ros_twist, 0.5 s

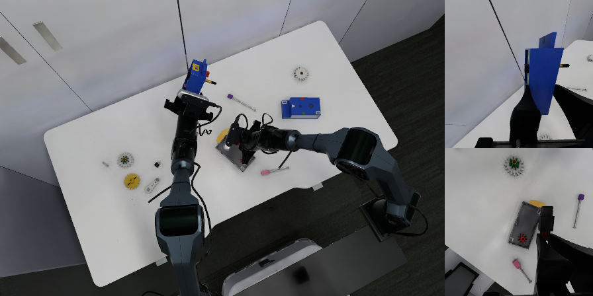R 383 -34 108, 28 13 -95, 72 -69 12, 17. L 560 70 250, 81 -42 -41, -56 -77 -30, 46. Camera 132 192 1229, 23 -13 -96, -43 -90 2

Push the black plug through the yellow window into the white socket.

right_twist: {linear: {x: 0.040, y: -0.050, z: 0.125}, angular: {x: -0.04, y: -0.45, z: 0.52}}
right_gripper: {position: 0.003}
left_twist: {linear: {x: 0.000, y: 0.000, z: 0.000}, angular: {x: 0.00, y: 0.00, z: 0.00}}
left_gripper: {position: 0.030}
